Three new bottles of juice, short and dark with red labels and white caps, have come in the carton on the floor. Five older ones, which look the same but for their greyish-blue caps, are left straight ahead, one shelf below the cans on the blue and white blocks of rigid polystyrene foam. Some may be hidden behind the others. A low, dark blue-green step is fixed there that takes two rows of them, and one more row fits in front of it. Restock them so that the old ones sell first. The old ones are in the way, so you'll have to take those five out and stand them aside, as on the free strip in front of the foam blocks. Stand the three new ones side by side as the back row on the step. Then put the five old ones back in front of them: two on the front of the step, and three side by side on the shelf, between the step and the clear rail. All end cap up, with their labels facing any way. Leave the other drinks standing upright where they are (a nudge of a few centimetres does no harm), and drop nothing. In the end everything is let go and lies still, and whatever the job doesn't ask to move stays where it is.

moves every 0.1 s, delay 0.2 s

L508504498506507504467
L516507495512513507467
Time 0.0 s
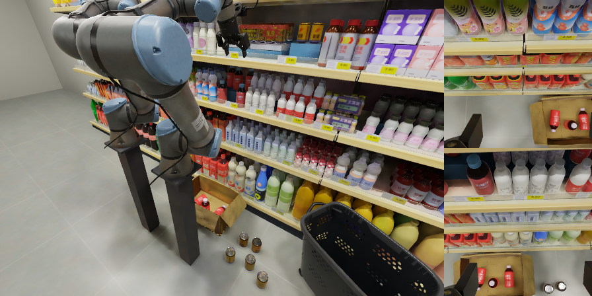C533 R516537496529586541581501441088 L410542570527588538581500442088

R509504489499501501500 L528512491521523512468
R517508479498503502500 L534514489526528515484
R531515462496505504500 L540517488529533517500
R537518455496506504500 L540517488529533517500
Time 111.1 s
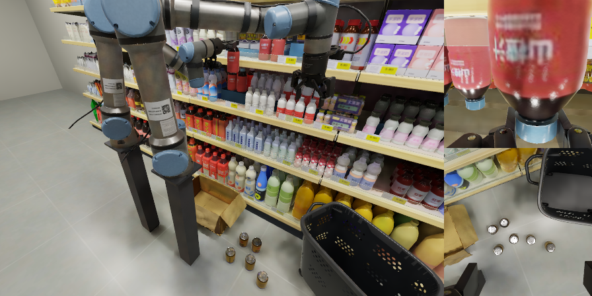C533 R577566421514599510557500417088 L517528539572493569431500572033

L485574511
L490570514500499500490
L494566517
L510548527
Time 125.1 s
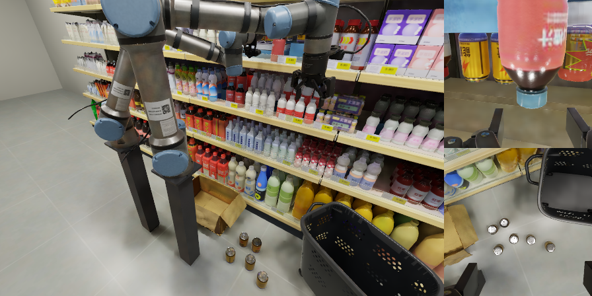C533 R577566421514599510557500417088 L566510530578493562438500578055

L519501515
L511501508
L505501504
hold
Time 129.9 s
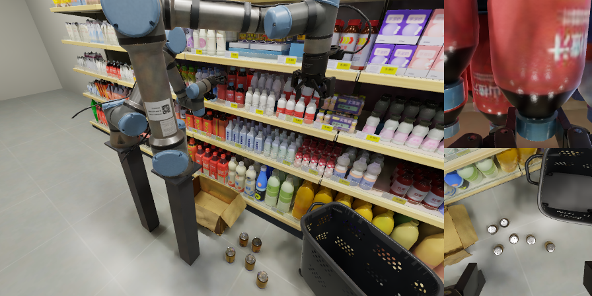C533 R577566421514599510557500417088 L502581591557494582418500557033

L500505500
hold
hold
L500500500500500500522
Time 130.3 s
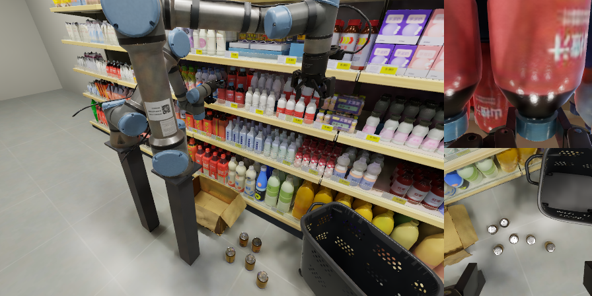C533 R577566421514599510557500417088 L502586591557493582418500557033

L500500500500500500522
L492500488500500500522
L484500476500500500515
L474497457
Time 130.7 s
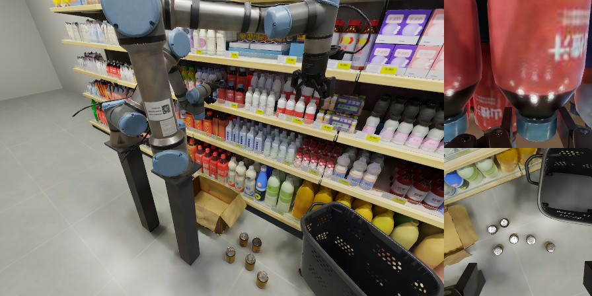C533 R577566421514599510557500417088 L502586590557494582418500557046

L469495447501501500500
L471491437501504500500
L476488435500506500500
L484484436500508499500
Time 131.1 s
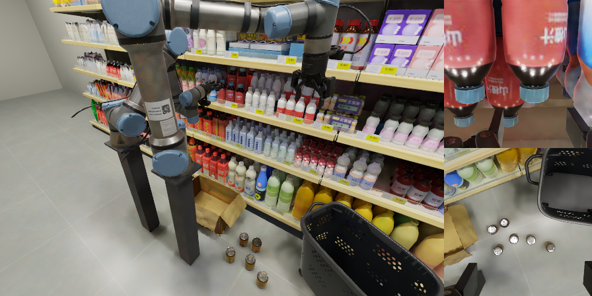C533 R577566421514599510557500417088 L493585575557494582418500557055

L486483438500508499500
L490486452500506499500
L493490465500504500500
L496495484
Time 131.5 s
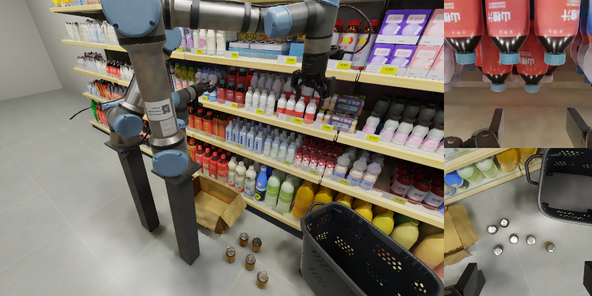C533 R577566421514599510557500417088 L486580553564493576424500565055

L498498493
hold
hold
hold
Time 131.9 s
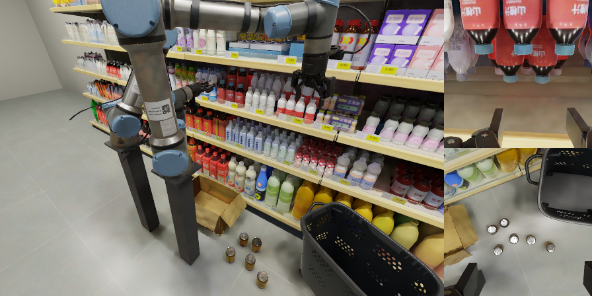C533 R577566421514599510557500417088 L485579546566493575425500566055

hold
hold
hold
hold
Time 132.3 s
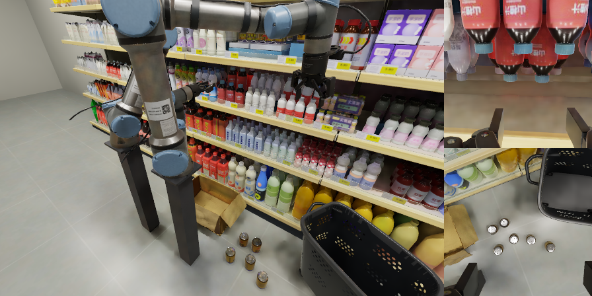C533 R577566421514599510557500417088 L485579546566493575425500566055

hold
hold
hold
hold
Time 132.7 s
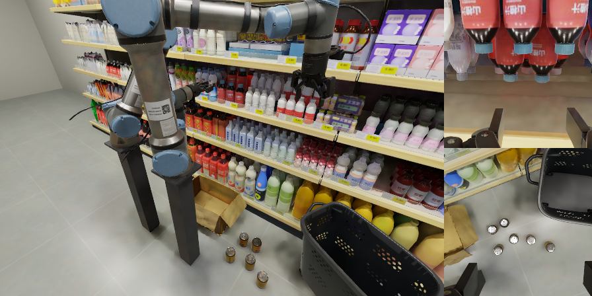C533 R577566421514599510557500417088 L485578546566493575425500566055

hold
hold
hold
hold
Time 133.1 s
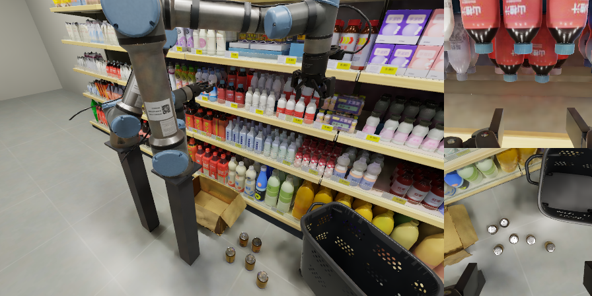C533 R577566421514599510557500417088 L485579546566493575425500566055

done
